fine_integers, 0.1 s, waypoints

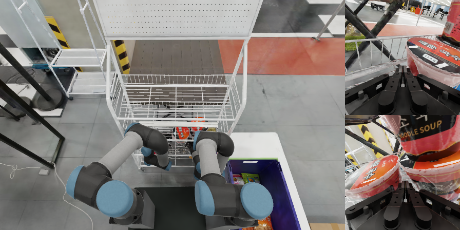R 547 -82 446, 92 24 -32, 12 -93 -34, 1. L 595 70 444, 69 -63 -37, -59 -78 22, 1. Camera -112 37 1817, 54 2 -84, 1 -100 -1
54657,-8230,44559,-22927,1292,-15780,118,59500,7008,44367,21666,-5530,13415,134

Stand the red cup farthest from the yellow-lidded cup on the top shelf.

54898,-7911,44456,-22920,1293,-15779,0,59515,6687,44127,21631,-5520,13433,161
